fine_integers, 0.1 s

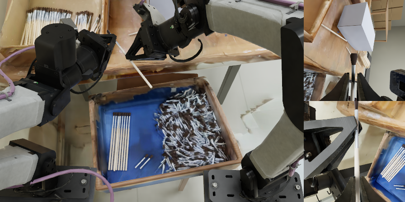R 259 44 345, -7 77 -63, 39 -56 -73, 4. L 302 96 341, 81 -44 -38, 24 -33 91, 8. Camera -130 -11 906, 44 1 -90, 3 -100 0
25910,4444,34535,-22018,-4858,-1401,418,30197,9601,34143,18441,8903,8053,841

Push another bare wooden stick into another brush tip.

26891,4947,34534,-22115,-4794,-1678,0,29946,9165,34133,18500,8626,7767,0
